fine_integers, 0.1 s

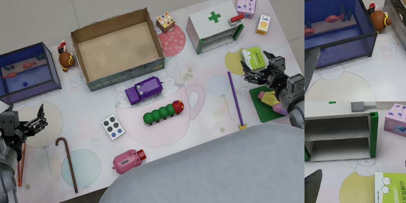R 377 -412 146, 85 7 -53, 10 -99 2, 84. L 418 322 232, 77 -24 -59, -29 -96 1, 88. Camera 99 33 1221, 21 -7 -97, -31 -95 0
37659,-41232,14563,-27160,-1595,-15129,8423,41812,32173,23210,26494,-3812,13510,8820

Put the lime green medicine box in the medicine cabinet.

36617,-42274,12536,-27227,-1117,-15209,8354,41812,32173,23210,26494,-3812,13510,8820
